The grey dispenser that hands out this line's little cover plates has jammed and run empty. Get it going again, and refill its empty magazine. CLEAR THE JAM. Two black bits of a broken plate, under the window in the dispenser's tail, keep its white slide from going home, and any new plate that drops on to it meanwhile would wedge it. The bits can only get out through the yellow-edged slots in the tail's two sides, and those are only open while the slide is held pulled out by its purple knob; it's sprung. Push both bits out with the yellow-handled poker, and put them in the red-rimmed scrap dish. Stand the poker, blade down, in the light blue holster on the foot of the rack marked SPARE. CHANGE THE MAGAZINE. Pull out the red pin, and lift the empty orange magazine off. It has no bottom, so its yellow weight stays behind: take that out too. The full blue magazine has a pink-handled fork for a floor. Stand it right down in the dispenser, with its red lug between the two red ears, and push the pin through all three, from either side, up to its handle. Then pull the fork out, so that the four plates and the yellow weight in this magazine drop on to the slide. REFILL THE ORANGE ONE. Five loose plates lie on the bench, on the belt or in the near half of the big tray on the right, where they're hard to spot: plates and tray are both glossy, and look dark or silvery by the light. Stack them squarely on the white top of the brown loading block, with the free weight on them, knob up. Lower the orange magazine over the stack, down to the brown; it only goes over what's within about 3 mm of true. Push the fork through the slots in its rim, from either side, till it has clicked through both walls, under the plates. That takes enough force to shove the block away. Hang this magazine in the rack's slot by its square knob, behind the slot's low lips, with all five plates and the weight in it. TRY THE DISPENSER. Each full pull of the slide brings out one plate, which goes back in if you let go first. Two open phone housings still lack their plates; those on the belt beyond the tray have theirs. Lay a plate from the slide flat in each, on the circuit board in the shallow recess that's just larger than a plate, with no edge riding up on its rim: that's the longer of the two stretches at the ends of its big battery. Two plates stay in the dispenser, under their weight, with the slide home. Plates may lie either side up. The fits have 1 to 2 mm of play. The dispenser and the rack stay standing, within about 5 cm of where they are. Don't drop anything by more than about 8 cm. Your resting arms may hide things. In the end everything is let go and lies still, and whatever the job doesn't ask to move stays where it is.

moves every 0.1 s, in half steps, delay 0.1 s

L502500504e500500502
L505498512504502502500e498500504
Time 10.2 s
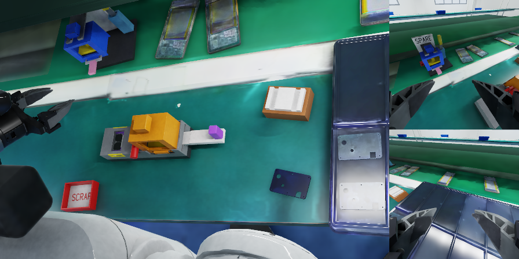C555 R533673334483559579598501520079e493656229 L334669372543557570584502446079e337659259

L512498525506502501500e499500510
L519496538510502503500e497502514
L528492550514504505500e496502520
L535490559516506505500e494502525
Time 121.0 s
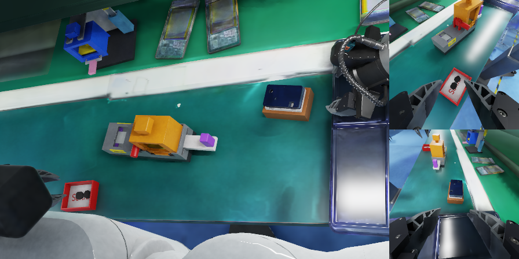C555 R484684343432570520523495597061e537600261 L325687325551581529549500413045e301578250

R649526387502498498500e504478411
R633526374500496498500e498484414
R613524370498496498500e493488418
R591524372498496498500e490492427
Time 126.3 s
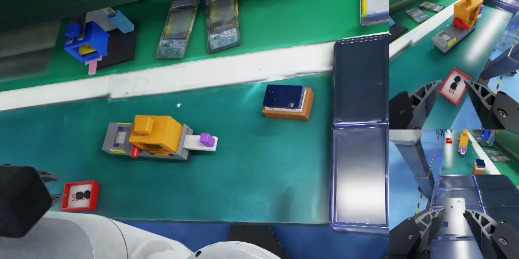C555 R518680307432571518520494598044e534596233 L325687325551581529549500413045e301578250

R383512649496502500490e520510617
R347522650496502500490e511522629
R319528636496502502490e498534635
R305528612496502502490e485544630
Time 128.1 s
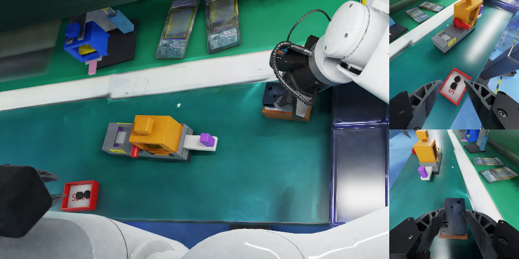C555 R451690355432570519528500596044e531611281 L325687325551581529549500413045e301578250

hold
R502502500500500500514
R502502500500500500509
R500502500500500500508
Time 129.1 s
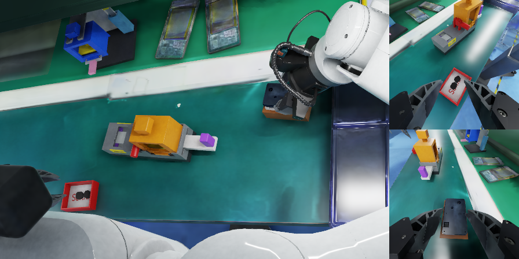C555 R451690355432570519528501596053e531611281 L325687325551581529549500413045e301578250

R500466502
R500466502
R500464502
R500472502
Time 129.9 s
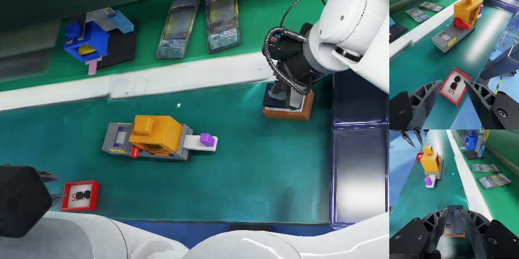C555 R451678355431570519528501596029e532607279 L325687325551581529549500413045e301578250

R498490500
R500496500
R500496502
R500496502
hold
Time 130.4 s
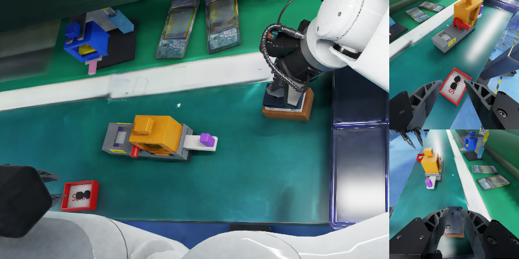C555 R451677355431570519527500596029e533607278 L325687325551581529549500413045e301578250

hold
hold
R496498500e500500500
R480492504501502506500e498502502
R456484506503506512500e497504506
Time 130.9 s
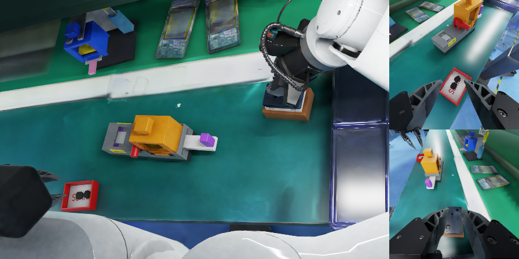C555 R450676356431569520529501596029e532607279 L325687325551581529549500413045e301578250

R436476506504508518500e495508510
R422472503502508522500e493512513
R412466504500512526500e489514517
R404460502498516528500e488514519
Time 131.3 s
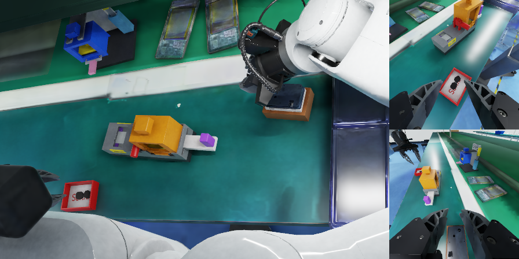C555 R436670359423557528537504593029e531609281 L325687325551581529549500413045e301578250

R403458498495518531500e486516521
R405460494491520531500e484520523
R409466490485522529500e482522524
R414472481478524526500e480522524
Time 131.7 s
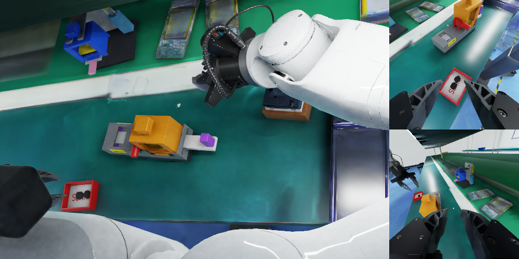C555 R417661359418542538550519585029e528612285 L325687325551581529549500413045e301578250

R422480477474524522500e480522524
R429488468472524519500e480522522
R438498459467524515500e480522522
R445510449463520511500e480522520
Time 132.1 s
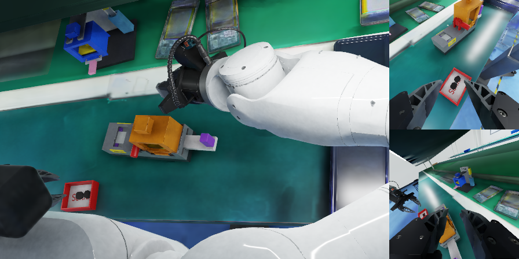C555 R404658355421540546561543567029e524616290 L325687325551581529549500413045e301578250

R454522438460518505500e479522518
R462528429462516499500e479522516
R467530423462510497500e479522516
R473532420463508495500e481520514
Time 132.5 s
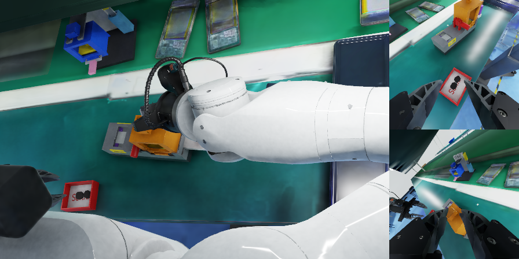C555 R398663344426551544567558546029e521620293 L325687325551581529549500413045e301578250

R481528425467506493500e483518512
R485524425471502492500e485514509
R491518439477500492500e487512507
R494514452483500493500e491510507
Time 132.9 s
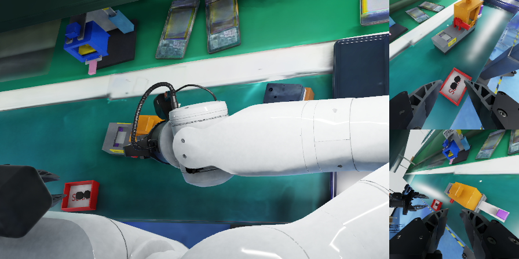C555 R395669330431564534572563530029e518623295 L325687325551581529549500413045e301578250

R496508472492500497500e494506503
R497502486e498502500
R499502494
R500502496
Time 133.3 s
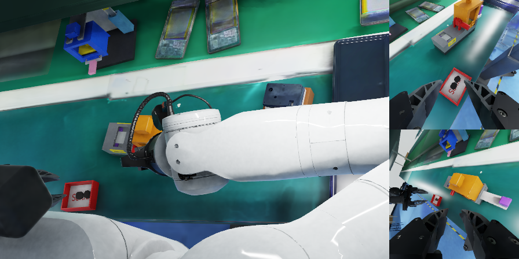C555 R394670325432567530574562526029e516624296 L325687325551581529549500413045e301578250

R500502498
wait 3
R486512503494506503500e487510507
R451536518483518510500e454536524
R412564528471532515500e415562538
R389580522465540513500e387576536
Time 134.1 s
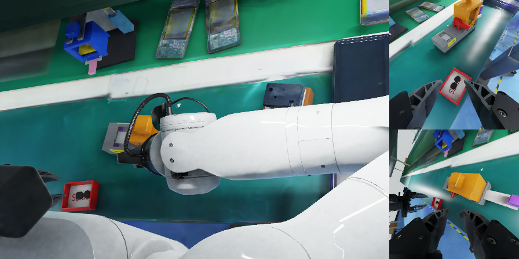C555 R388674328432566532573567514029e510628299 L325687325551581529549500413045e301578250

R392578505467536511500e386570524
R425554497476524506500e419546511
R468524497490508503500e464520503
R492506501
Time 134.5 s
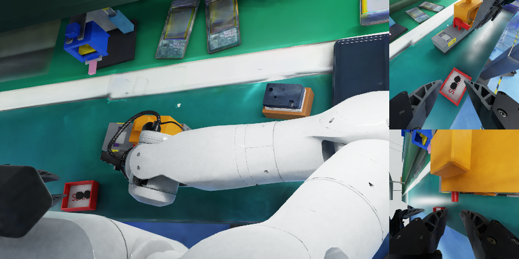C555 R371687330435568533568572485029e492639303 L325687325551581529549500413045e301578250

hold
hold
hold
R501502512
R502504524
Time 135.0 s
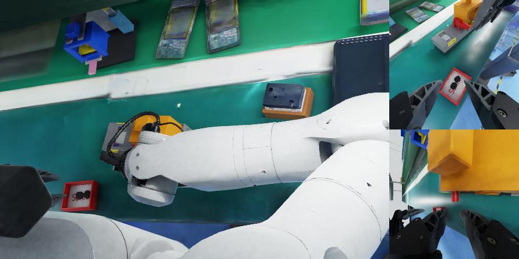C555 R370687330435568533568572485029e492639303 L325687325551581529549500413045e301578250

R503502534
R501500534
R497502530
R494506527
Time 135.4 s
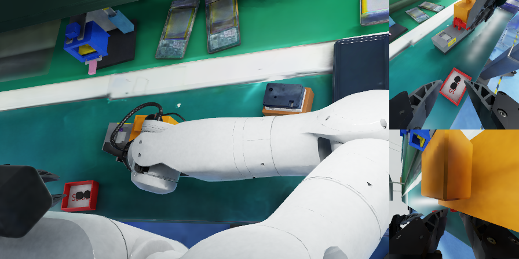C555 R370688335435568533568572485029e491639304 L325687325551581529549500413045e301578250

R495504516
R499500508
R498496504500500500471
R500496502500500500471
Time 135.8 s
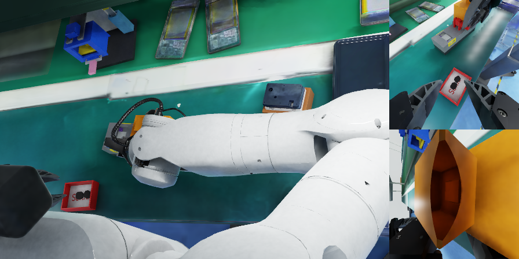C555 R370689338435568533568572485022e490639304 L325687325551581529549500413045e301578250

R500496502500500500485
R500496502500500500486
R498498502500500500486
R498498502502500500486
R497498490
R494498480
R494500476
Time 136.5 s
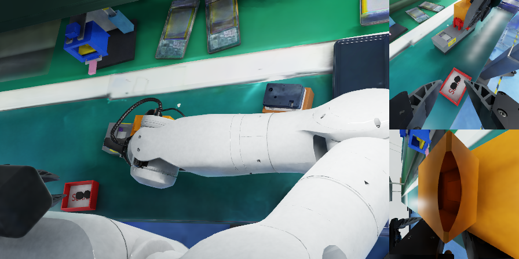C555 R370689337435568534568572485015e490639305 L325687325551581529549500413045e301578250

R492502473
R492502473
R494502472
R494502478
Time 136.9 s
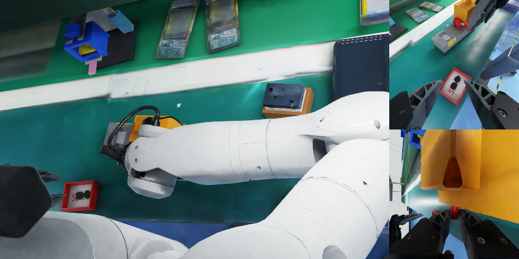C555 R369689334435568534568572485015e490640304 L325687325551581529549500413045e301578250

R494502480
R494502480
R494502478
R494502478
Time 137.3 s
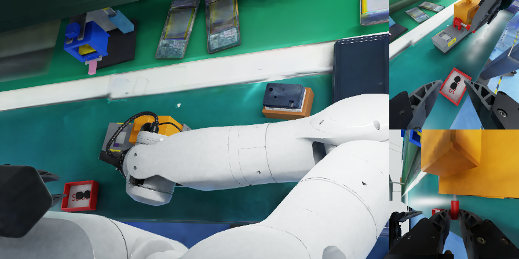C555 R368689331435568534568572485015e489640304 L325687325551581529549500413045e301578250

R494502480
R494502482
R497504486496498500490
R499504484494496501490
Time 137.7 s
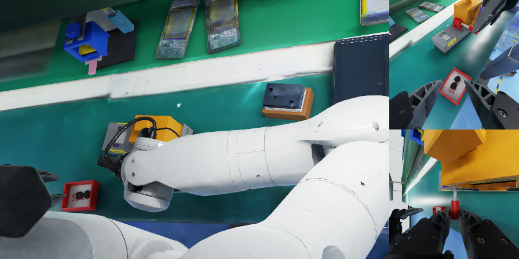C555 R367689328435568533568572485015e489641303 L325687325551581529549500413045e301578250

R499504486
R499502488496498500490
R497502486
R497502486496496500490
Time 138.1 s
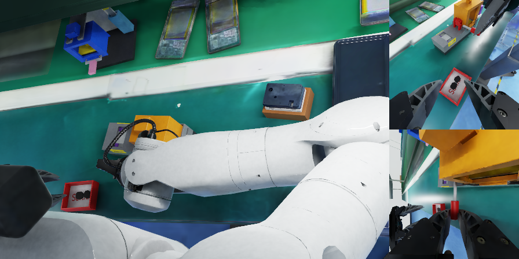C555 R367689326434569530568572485015e489641303 L325687325551581529549500413045e301578250

R497504486
R499502488496496500490
R499502488
R499502492
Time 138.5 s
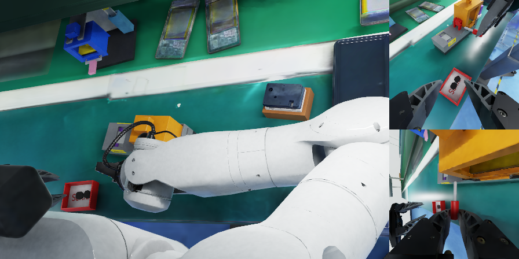C555 R367689324433569527568572485015e489641303 L325687325551581529549500413045e301578250

R499502494
R500502496
R500504496
R500504496
R500504496
R500502498
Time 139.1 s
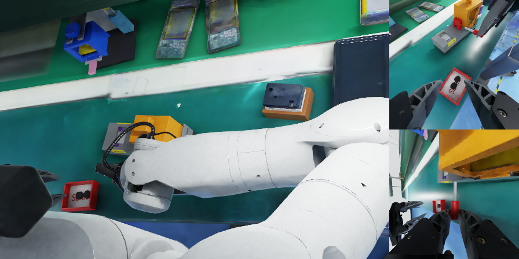C555 R366689324433569527568572485015e490641303 L325687325551581529549500413045e301578250

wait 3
R512502499500498500490e512492501
R543508492502492498490e543472504
R585512484503488494490e577442505
R618510478501488494490e602416499
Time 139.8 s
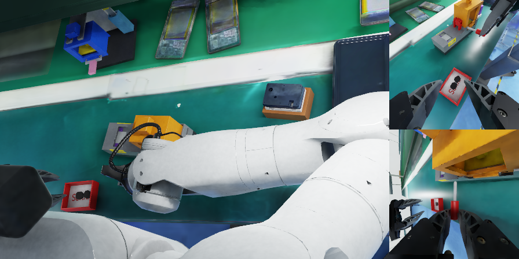C555 R372690322432569524569572487015e495637303 L325687325551581529549500413045e301578250

R634498470498490496490e615400484
R632486468492494499490e609396466
R612470468490500503490e594404456
R584464475492504505490e570424454
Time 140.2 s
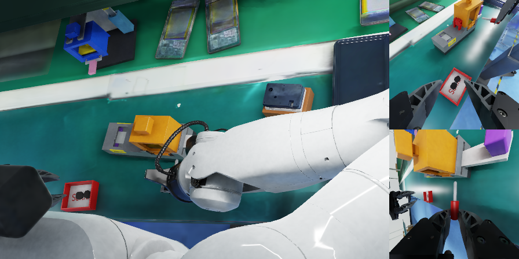C555 R396689315431571517570571488015e515620300 L325687325551581529549500413045e301578250

R549472482494504505490e543452466
R520486494e517480486
R504496500
hold
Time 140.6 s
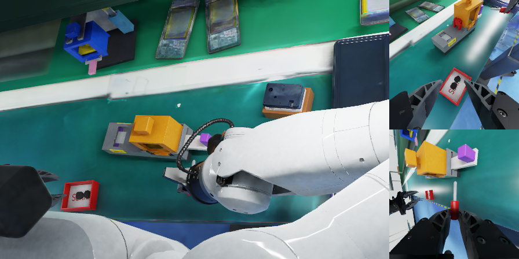C555 R405685312430570517568572484015e523611294 L325687325551581529549500413045e301578250

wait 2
L508500505500502498500e497502506
L532498517499510490500e488512525
L561494531500520478500e480526552
L584488545501528468500e475538577
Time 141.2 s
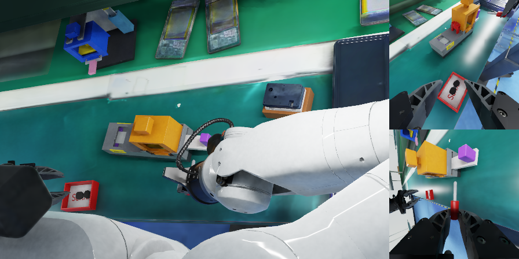C555 R404685312430569516568572484015e523611294 L332686328560576525543496410045e299581256

L603482551500534460500e476550596
L615472556504540455500e484558610
L623466553506544455500e494564615
L623462547508544455500e506564616
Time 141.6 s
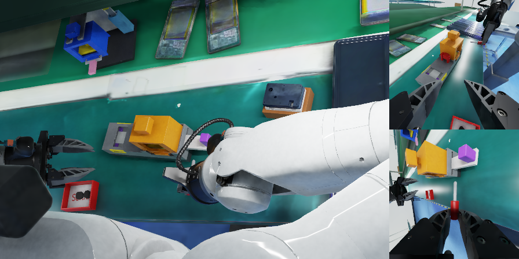C555 R404685312430569516568572484015e523611294 L353681336582556508518489402045e296590273

L618456544510542457500e518562611
L605462533511538461500e527558598
L590466524511532467500e529548582
L566474516508522475500e525534560
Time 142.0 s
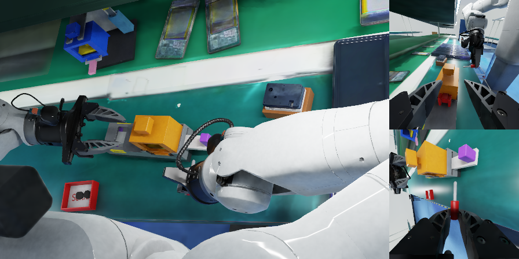C555 R404685312430569516568572484015e523611294 L379671344595526482483497402045e300603294

L539484509505514486500e517520535
L514496505502506496500e507508513
L502498504
hold
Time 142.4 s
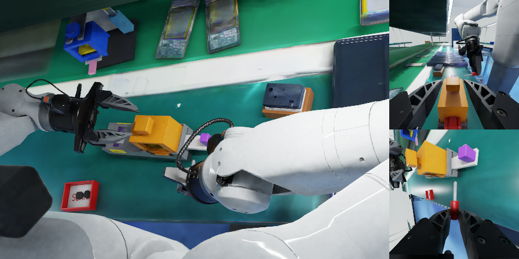C555 R404685312430569516568572484015e523611294 L384669345595521477477500403045e303606301

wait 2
L508508497
L518516496
L525520492
L523518490
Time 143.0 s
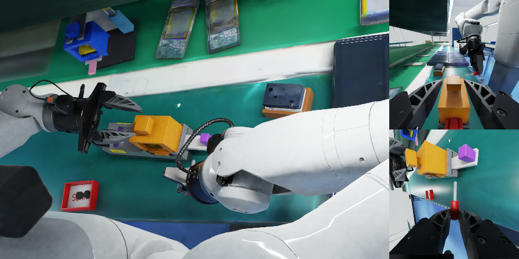C555 R404685312430569516568572484015e523611294 L386672345595521478477500403045e303607302

L519510492
L516506495
L510502495
L506502495
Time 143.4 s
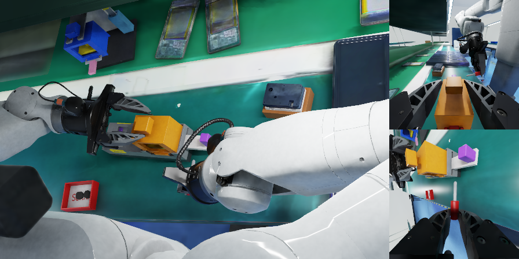C555 R404685312430569516568572484015e523611294 L389673345595521478477500403045e304608303

L502502496502500500460
L502502496500500500460
L502500496500500500468
L502500498500500500470
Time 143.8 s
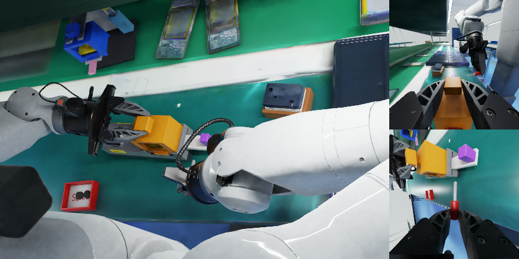C555 R404685312430569516568572484015e523611294 L389673344595521478477500403030e304608302

L500500498500500500470
L500500498500500500470
L500488498
L500476498
L502476500
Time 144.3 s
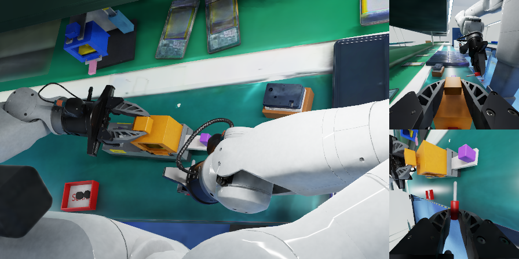C555 R404685312430569516568572484015e523611294 L389672344595521478478500402030e304608302

L502474500
L502470502
L502472502
L502470504
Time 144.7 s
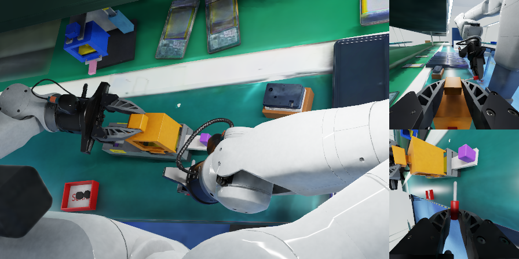C555 R404685312430569516568572484015e523611294 L389667343595521478477499403030e302605300

L500466504
L501464506
L501470506
L502482504
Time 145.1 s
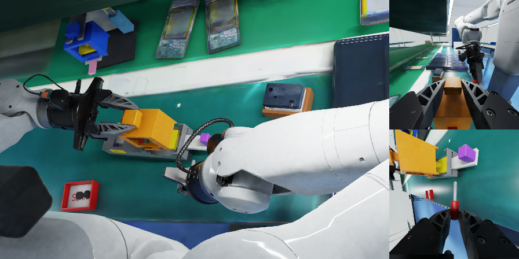C555 R404685312430569516568572484015e523611294 L389662343595521478477499403030e301604298

L502492504
L500496504
L500496504
L501496506
L501496506
L500496504
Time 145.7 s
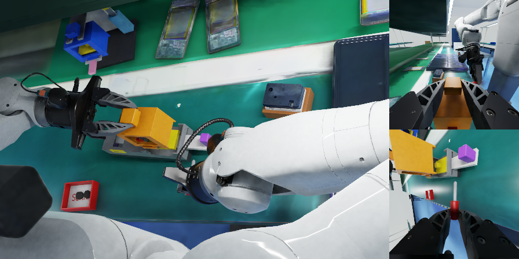C555 R404685312430569516568572484015e523611294 L389661343595521478477500403030e301603298

hold
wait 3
L505500512
L508502523
L510502527
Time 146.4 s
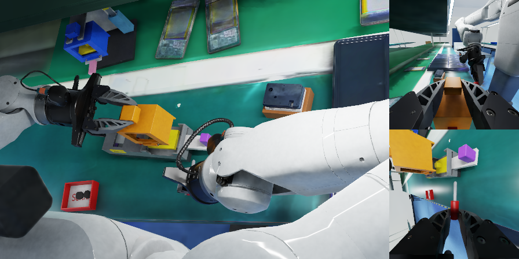C555 R404685312430569516568572484015e523611294 L390661346595521478478500403030e302604299

L510504527
L512502527
L512502527500500502490
L510502527
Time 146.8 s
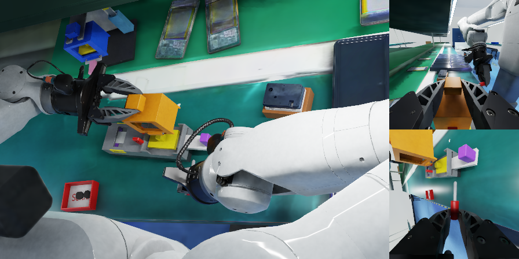C555 R404685312430569516568572484015e523611294 L392661352595521478478500403030e304606303

L510502527
L510504527
L510504527
L510506527498500502490
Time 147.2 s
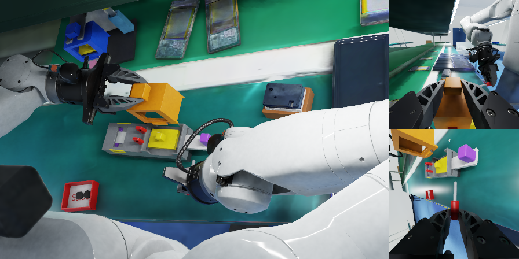C555 R404685312430569516568572484015e523611294 L394662357595522478478500403030e307608308

L510504527
L510512521
L508520517
L505526514
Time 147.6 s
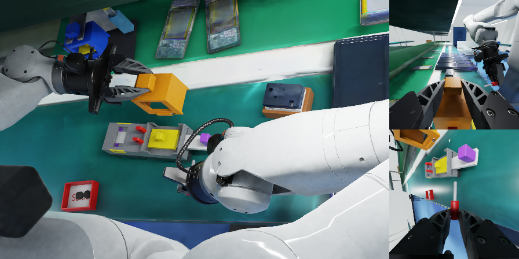C555 R404685312430569516568572484015e523611294 L396663362595522478478499402030e309609311

L505526512
L503530506
L500532500
L500536496
